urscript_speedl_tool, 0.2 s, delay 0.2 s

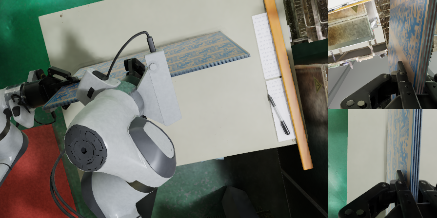R -85 738 -11, 15 95 28, 24 24 -94, 13. L -285 869 -27, 97 -1 25, -24 -25 94, 10. Camera 1867, -6 99 -12, 100 6 0

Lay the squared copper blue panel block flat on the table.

speedl(in_tool([-0.001, -0.003, 0.000, 0.03, 0.00, 0.00]), a=5) # right
rq_move(255) # right
speedl(in_tool([-0.001, 0.001, -0.002, 0.00, 0.00, 0.00]), a=5) # left
rq_move(255) # left
